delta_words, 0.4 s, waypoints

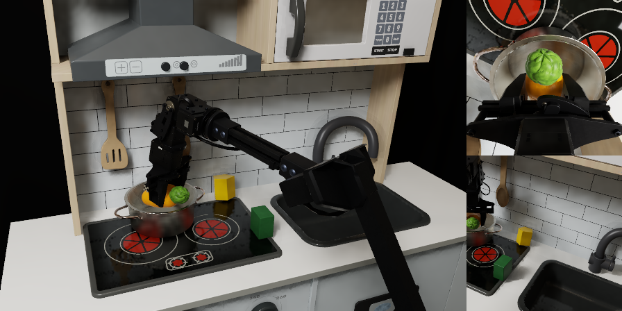R -101 343 631, -19 98 11, -56 -1 -83, 36. Camera 467, 1 39 92, 100 -3 0

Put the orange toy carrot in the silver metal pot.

R left 3 down 13 near 2 tipright 2 close 36
